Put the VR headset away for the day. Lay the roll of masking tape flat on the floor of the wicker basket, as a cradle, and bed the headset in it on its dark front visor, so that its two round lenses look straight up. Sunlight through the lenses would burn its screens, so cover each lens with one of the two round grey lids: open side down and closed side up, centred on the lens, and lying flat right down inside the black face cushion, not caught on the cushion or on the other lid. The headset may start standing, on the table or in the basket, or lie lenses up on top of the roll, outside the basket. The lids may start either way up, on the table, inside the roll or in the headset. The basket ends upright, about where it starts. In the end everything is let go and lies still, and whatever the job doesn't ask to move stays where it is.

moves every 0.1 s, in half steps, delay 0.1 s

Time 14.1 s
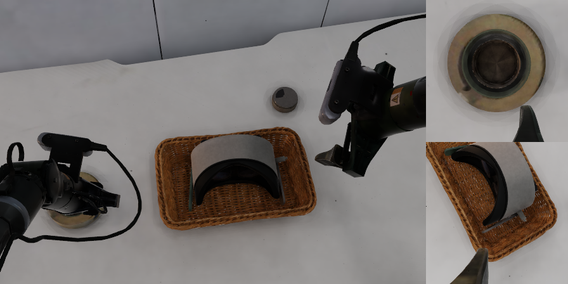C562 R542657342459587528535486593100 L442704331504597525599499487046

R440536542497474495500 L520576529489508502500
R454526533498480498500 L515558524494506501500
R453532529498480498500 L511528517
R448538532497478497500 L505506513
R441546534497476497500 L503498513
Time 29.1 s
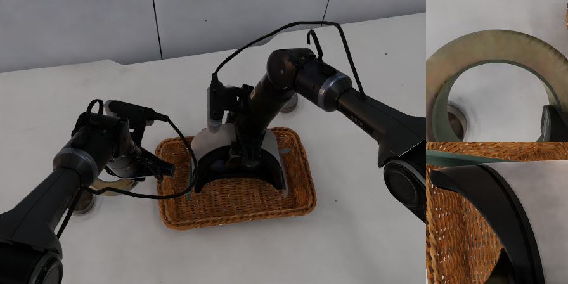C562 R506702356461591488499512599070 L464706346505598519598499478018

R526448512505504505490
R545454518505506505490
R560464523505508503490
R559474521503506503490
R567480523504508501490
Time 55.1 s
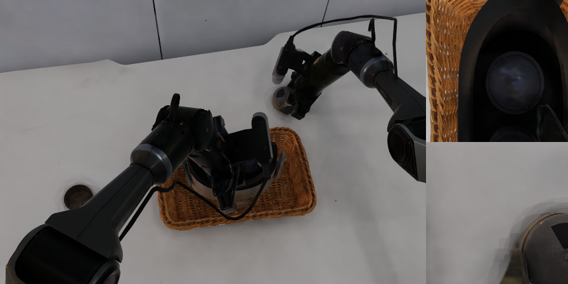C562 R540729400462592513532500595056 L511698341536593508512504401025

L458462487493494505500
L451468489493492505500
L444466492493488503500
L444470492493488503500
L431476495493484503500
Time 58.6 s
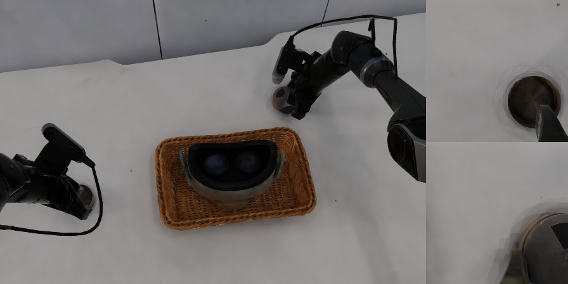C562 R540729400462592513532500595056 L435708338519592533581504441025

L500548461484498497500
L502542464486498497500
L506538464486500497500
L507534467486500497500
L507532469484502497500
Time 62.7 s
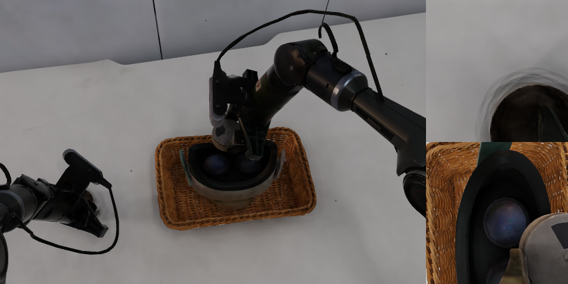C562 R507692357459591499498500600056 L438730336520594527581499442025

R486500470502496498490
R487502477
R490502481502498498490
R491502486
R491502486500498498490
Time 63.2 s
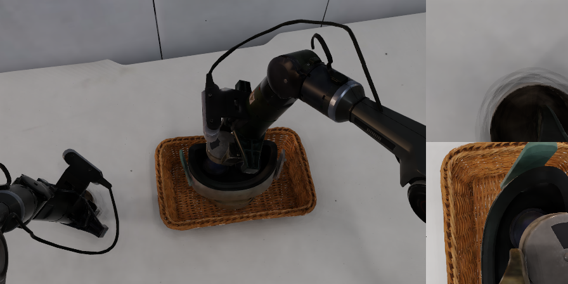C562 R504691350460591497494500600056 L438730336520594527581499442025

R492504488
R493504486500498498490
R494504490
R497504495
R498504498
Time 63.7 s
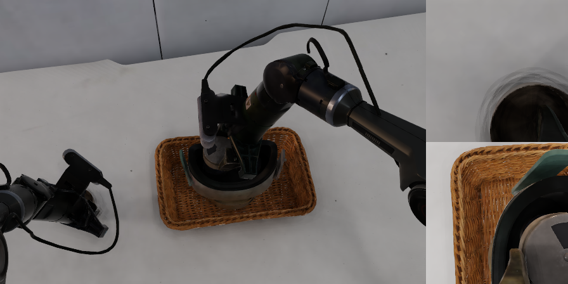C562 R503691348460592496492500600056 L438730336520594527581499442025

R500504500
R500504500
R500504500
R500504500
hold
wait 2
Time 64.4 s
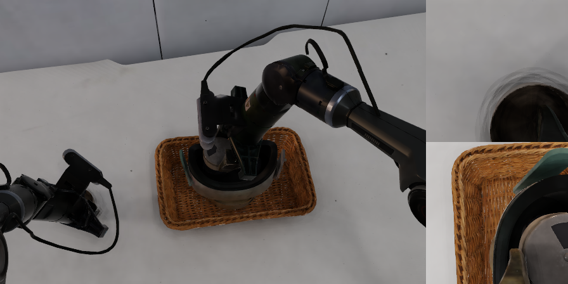C562 R503691348461592497492500600056 L438730336520594527581499442025

R494512501500502502490 L500500500500500500475
R490524500 L500500500500500500475
R490532500498502502490 L500500500500500500490
R492538498
R495542497
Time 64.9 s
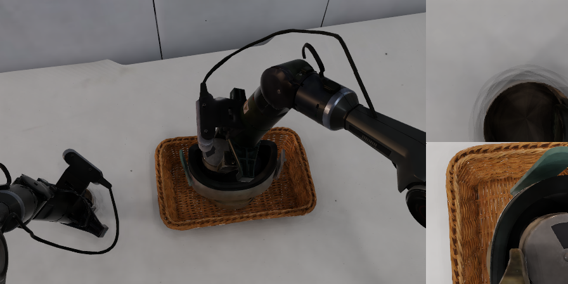C562 R502694348460592498494500600056 L438729336520594527581499442004

R494540499
R494536501 L500492500
R493532503 L500482500
R494522501 L500484500
R496514499 L500480502
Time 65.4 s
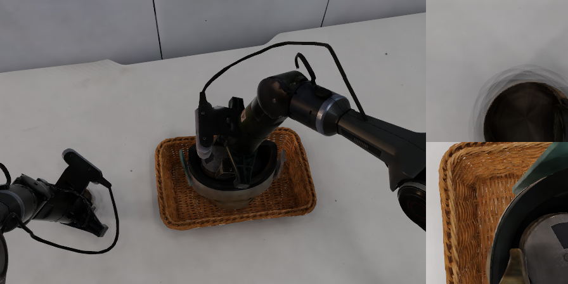C562 R502700348460592498494500600056 L438729336519594527582500442004

R498508500 L502476500
R498506500 L502474500
R498506500 L502472500
R498506500 L502474500
R498506500 L502478500
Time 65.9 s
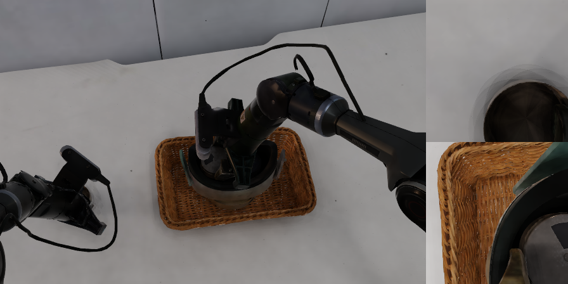C562 R501701348460592497494501600056 L438726336519594527582500442004

L502484500
L502488500
L502490500
L502490500
L500492500
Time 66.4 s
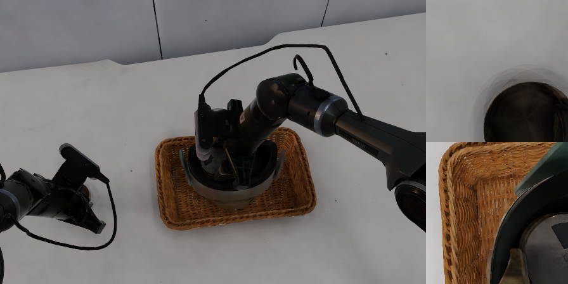C562 R501701348460592497494501600056 L438724336519594527582500442004

L500496500
hold
hold
hold
R500500500500502500514 L514474511502486490497
R500498500500502500511 L528450520506474481497
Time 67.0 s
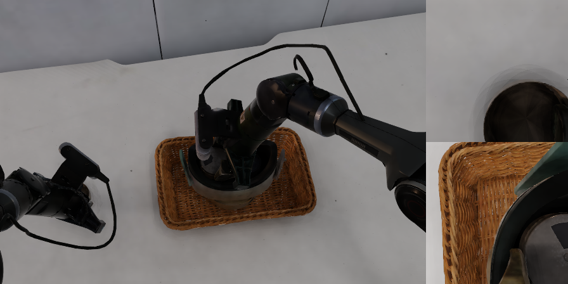C562 R501701348460592497494501600057 L438723336520594527582500442004

R500498500500502500509 L539432527508464473497
R500496500 L545426528506462471497
L535450520505472479497
R500476500 L535448518503474476497
R500452498 L539440519504472472497
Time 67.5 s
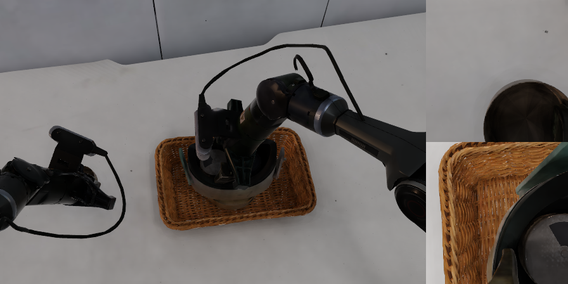C562 R501701348460591497494501600066 L445710341527589537591489461004

R500432492497504505500 L547426518503468466497
R501418486494506509500 L551416521504466464497
R501406476489510514500 L553414518504466462497
R498400471485514521500 L554414516503468460497
R497394465482518527500 L553412511501470459497
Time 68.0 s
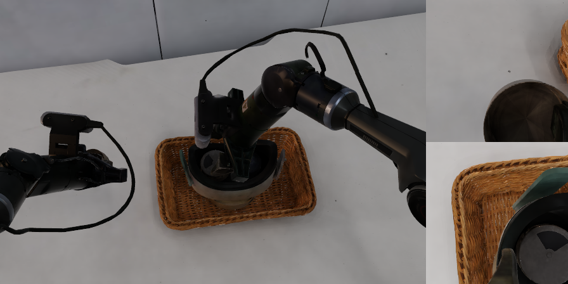C562 R500690347454589496498503600066 L453696344536581546593470480004

R498392461479520532500 L554408508501472457497
R500392455476520534500 L554406504499474457497
R500392453474520535500 L555404502500474455497
R502390451474518535505 L554402497498476454497
R505388450473518537505 L554402495498478454497
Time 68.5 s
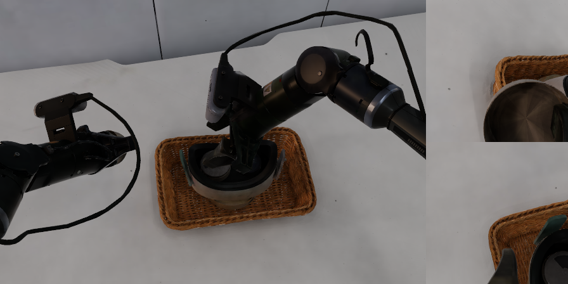C562 R498668341434575494510517598068 L464677345547569554584445497004

R509384449473516537500 L553400491498482453497
R511384447473514537500 L554398487496484452497
R515382448475514540500 L553396481496486452497
R518382447475512540500 L552394477495488450497
R520382445475510540500 L551394472495490450497
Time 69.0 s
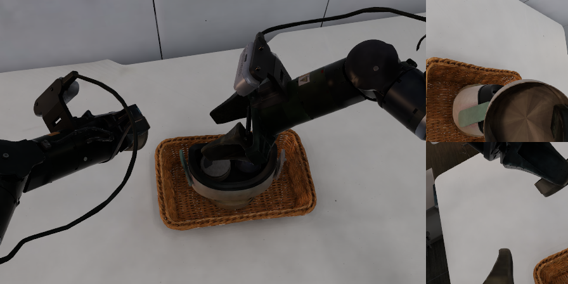C562 R499646333415553494516536592071 L474656343559554560562422509004

R523382444475508540500 L550392470493492449497
R527382442477508542505 L547392463492496451497
R531382441477506542505 L546392459490498451497
R536384440477504542500 L545392453490500451497
R540384439478502542500 L544392448491502449497
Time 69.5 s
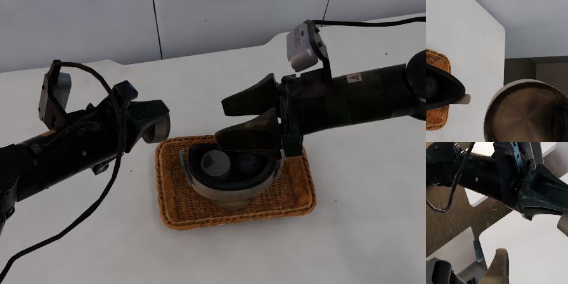C562 R503622324403526496511554584075 L484635336571535561533407516004

R545386436478500542500 L541392443490506451497
R547386435478500542500 L537392441488508450497
R533422450485498530500 L531402441489508455497
R519460467492496517500 L526414444490508461497
R508486481497496505500 L522428454491508467497
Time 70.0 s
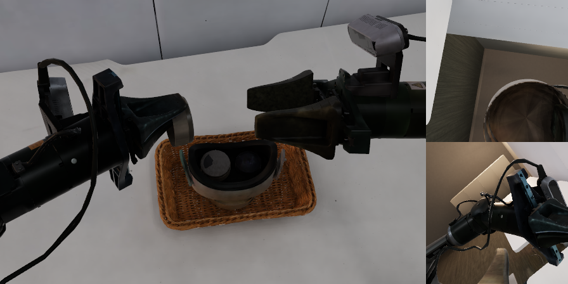C562 R510601316400499499498565576075 L491614324581515557502402522004

R505496485 L515450468493506476497
R505496485 L512460474494506480497
R505496485 L511464476496506483497
R505498487 L511464476498506483497
R502498490 L509466479497506485497
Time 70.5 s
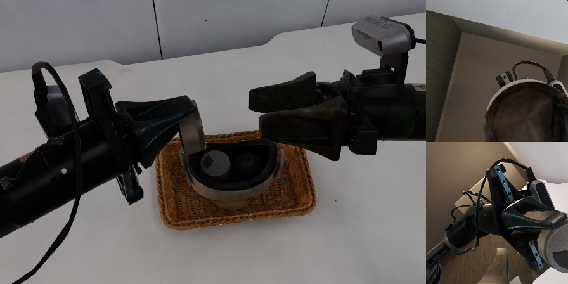C562 R510601315400497498497566575075 L494604317584505554489404527004

R501500494 L508472483499504487497
L507476485498504489497
L507478487498504489497
L505478489498504489497
L505478489498504489497
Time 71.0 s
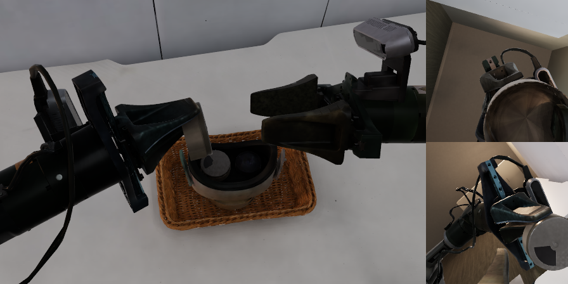C562 R511600314400497497496566575075 L495600314586500551483406529004

L505480489500502492497
L504484493499502494497
L503488497
L502492500
L502494502
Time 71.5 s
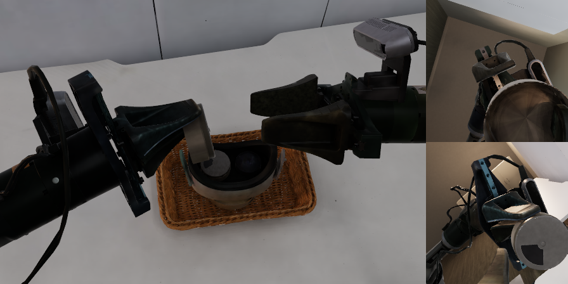C562 R511600314400497497496566575075 L496598312586499551481406530004

L502494502
L502496502
hold
hold
hold
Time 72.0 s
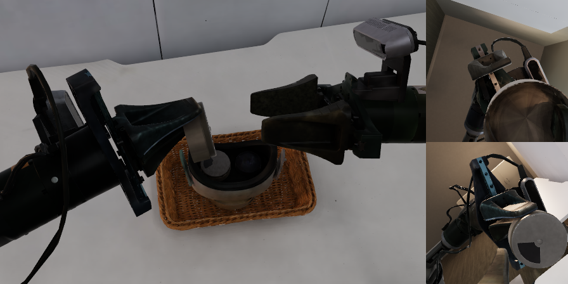C562 R511600314400497497496566575075 L496597312586497550480407530004

hold
hold
R480498496
R463498490
R455498490
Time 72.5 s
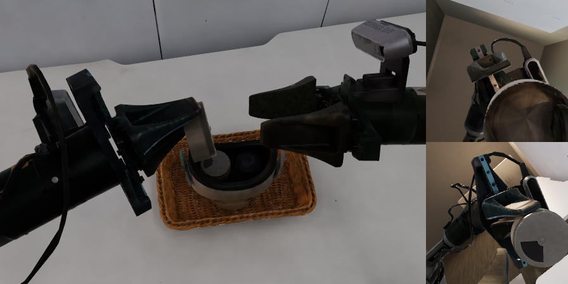C562 R509600312400497496495566575075 L496597312586497550480407529004

R461498502
R466500507
R470500508
R472500506
R474500507
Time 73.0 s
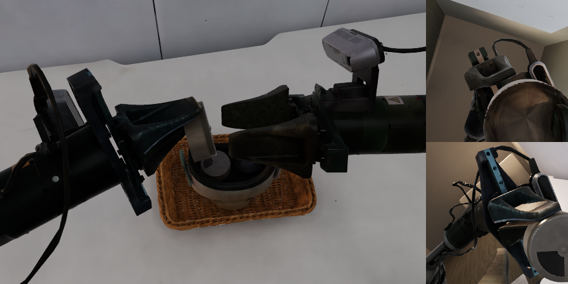C562 R503600310400497495495566575075 L496597312586497550480407530004

R478500507
R480502508
R478502506
R482502506
R486498507
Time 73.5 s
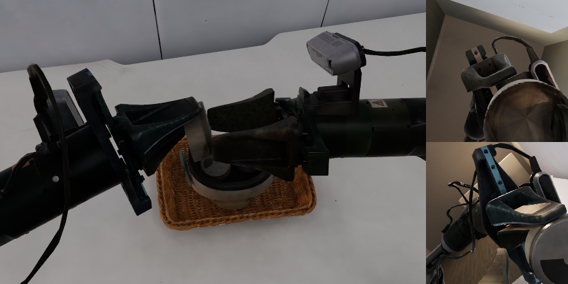C562 R499601309400498495495567575075 L496597312586497550480407530004

R492498508
R494496509
R494498509
R494498509
R494498507
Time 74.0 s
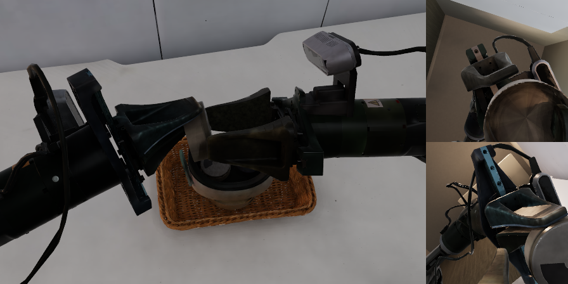C562 R498601310400498496495566575075 L496597312586497550480407530004

R497500503
hold
hold
hold
R500500500500502500460
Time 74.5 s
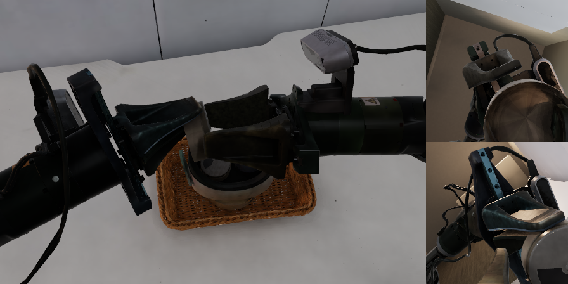C562 R498601310400498497496565576075 L496597312586497550480407530004

R500500500500502500460
R500500498500500500460
R501498496500500500460
R501498496500500500460
R501498496500498500460
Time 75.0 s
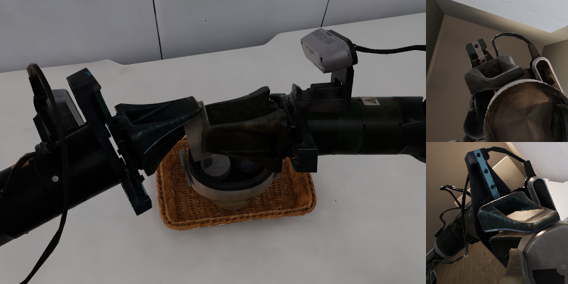C562 R498601311400498498497565576056 L496597312586497550480407529004

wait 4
L500502500500500500514
L498502500500500500511
L498502500500500500507
L496502499
R519504508501500496490 L482504496
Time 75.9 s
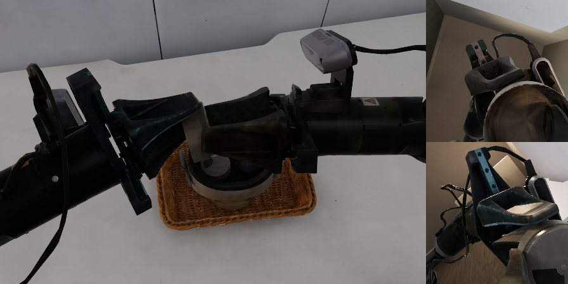C562 R497601311400498497497565576056 L496597312586497550480407529014

R535510516503500495490 L469506491
R534528522507498487490 L459508489
R525544524511496480490 L458504485
R509564526514496472490 L473498484
R494580529515494467490 L489494485
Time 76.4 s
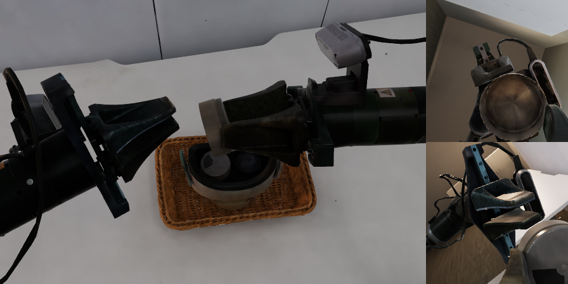C562 R503606314400507496502561580056 L489599312586498551480407530014

R490570527512496472490 L496494489
R488574528512494472490 L498494491
R487578530515494470490 L498494491
R489574530516494473490 L498494491
R491580531517492471490 L499494494
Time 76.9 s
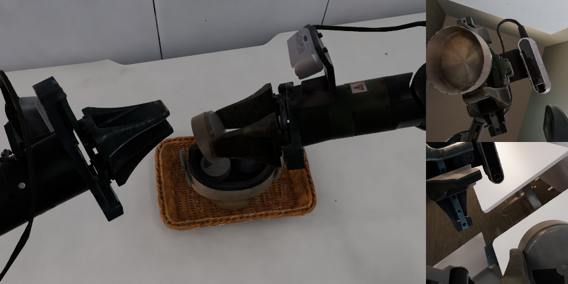C562 R500621320404528494510552585056 L489599311587497550480407530014

R493584531517490469490 L499496496
R494576525514490472490
R498580528515490470490
R500584529517490469490
R499576524516490473490
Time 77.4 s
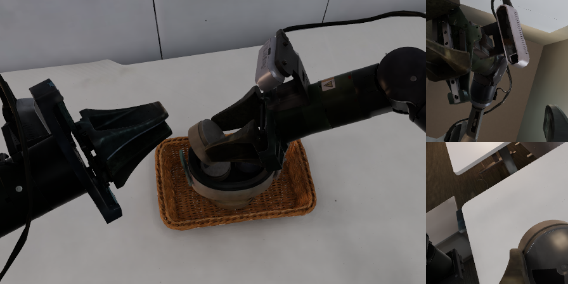C562 R499635325411546493514541590056 L489598310587497550480407529014

R503578525515488470490
R505582526515486468490
R507572524514488472490
R511576525515486470490
R512580527515484470490
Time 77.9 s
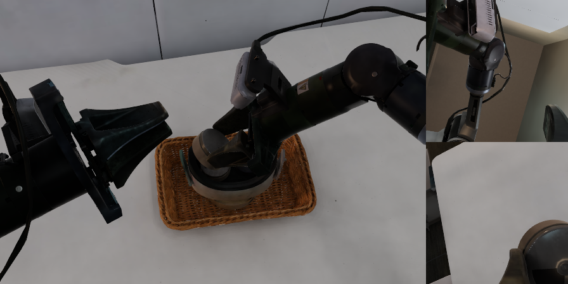C562 R500650331423564492514529595056 L489598310587497550480407529014

R511572525512486472490
R515576526513486470490
R518578529513484468490
R519568525512486472490
R523570527512486472490
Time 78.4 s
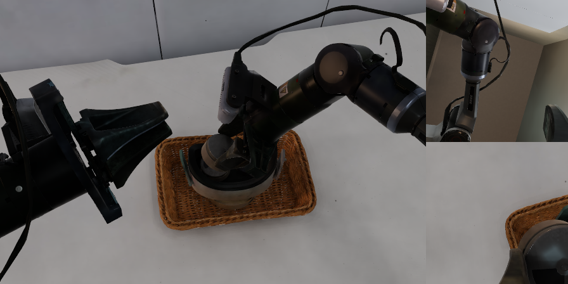C562 R503665336439579492510518598056 L489598310587497550480407529014

R526574530513484468490
R521564525512486472490
R525564526510484472490
R525560526510484472490
R525558526510484473490
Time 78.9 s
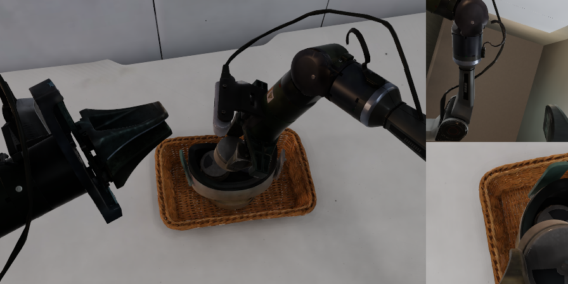C562 R508679343457590495503507600056 L489598310587497550480407529014

R519542516506488481490
R518534512505490485490
R516530512505492485490
R516530512505492485490
R514528509503492486490
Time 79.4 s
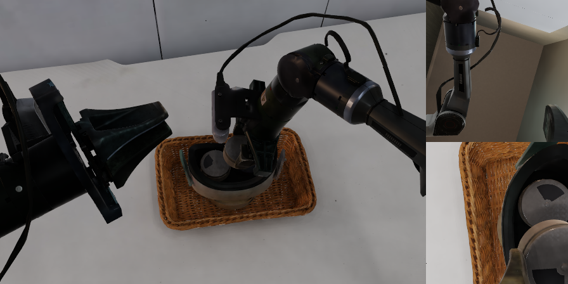C562 R511685347467594498498502600056 L489598310587497550480407529014

R513524507503492488490
R511522506502492490490
R511522506502494490490
R511522506502494490490
R509520504502494492490
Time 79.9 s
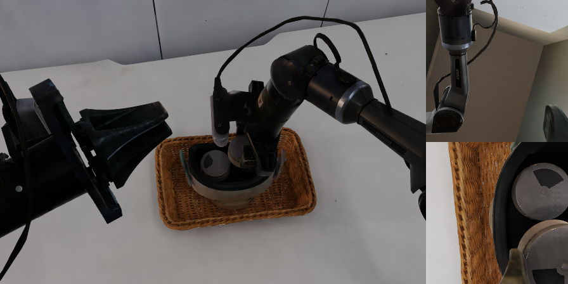C562 R512689349473596499494500600056 L489598310587497550480407530014

R508514502499496494490
R504508499
R504506499
R505506497
R505508497
